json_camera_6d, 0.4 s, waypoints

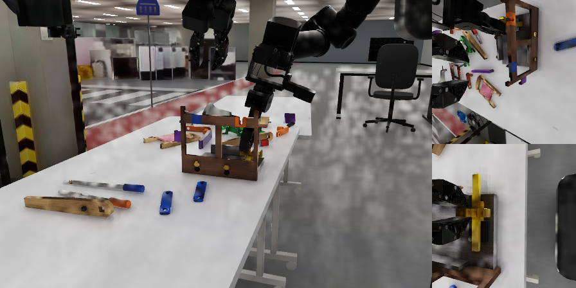R 81 6 972, -25 91 33, -31 25 -92, 14. L -20 -195 843, -11 60 79, -95 -30 10, 29. Camera 318, 0 -96 -27
{"right": {"position": [0.081, 0.006, 0.972], "rotation": [0.916, 0.332, -0.223, -0.314, 0.251, -0.916], "gripper": 0.014}, "left": {"position": [-0.020, -0.195, 0.843], "rotation": [-0.301, 0.738, -0.603, -0.947, -0.305, 0.100], "gripper": 0.029}}

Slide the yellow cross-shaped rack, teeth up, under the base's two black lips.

{"right": {"position": [0.077, 0.010, 0.959], "rotation": [0.916, 0.334, -0.221, -0.312, 0.249, -0.917], "gripper": 0.000}, "left": {"position": [-0.020, -0.195, 0.843], "rotation": [-0.301, 0.739, -0.603, -0.947, -0.305, 0.100], "gripper": 0.029}}
